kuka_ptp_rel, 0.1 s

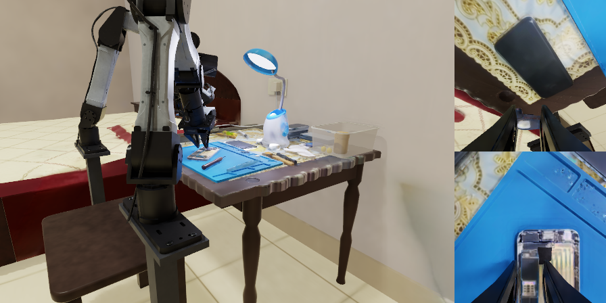R joints 52 109 69 -26 6 12, 280 17 26, 34 25 -91, 63 -78 2, 26. L joints -25 110 93 -82 -2 16, 298 182 107, -12 10 -99, -65 -76 0, 24. Camera -151 -736 241, 55 79 -27, 82 -58 0

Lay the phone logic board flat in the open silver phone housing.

R: PTP_REL {A1 -0.18, A2 -1.92, A3 -1.25, A4 0.46, A5 -0.43, A6 0.51}
R: GRIP(25.9)
L: GRIP(13.3)
